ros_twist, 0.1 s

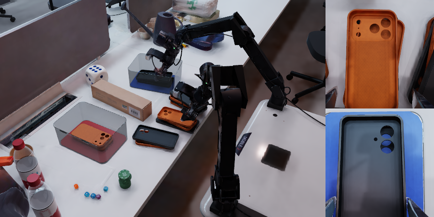R 538 -188 47, 41 11 -91, 24 -97 -1, 82. L 279 18 71, 49 2 -87, 11 -99 3, 87. Camera -120 866 853, 40 -66 -63, -85 -52 0

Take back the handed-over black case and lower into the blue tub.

right_twist: {linear: {x: 0.000, y: 0.000, z: 0.000}, angular: {x: 0.00, y: 0.00, z: 0.00}}
right_gripper: {position: 0.089}
left_twist: {linear: {x: 0.001, y: -0.003, z: 0.003}, angular: {x: 0.00, y: 0.00, z: 0.00}}
left_gripper: {position: 0.089}
